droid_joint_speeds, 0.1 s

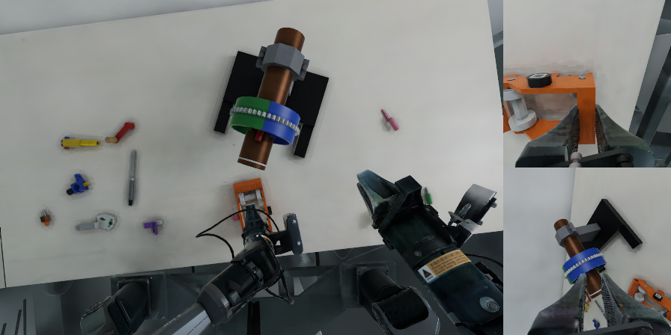R joints 23 58 -51 2 41 90, 271 -194 294, 69 27 -67, -62 -25 -75, 19. L joints -66 112 -68 -1 52 17, 145 -17 54, 0 0 -100, -99 -17 0, 18. Camera 296 -17 696, 2 1 -100, -5 -100 -1

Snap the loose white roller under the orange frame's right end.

[0.00, 0.00, 0.00, 0.00, 0.00, 0.00, 0.82, -0.02, 0.00, 0.01, 0.00, -0.01, 0.03, 0.66]
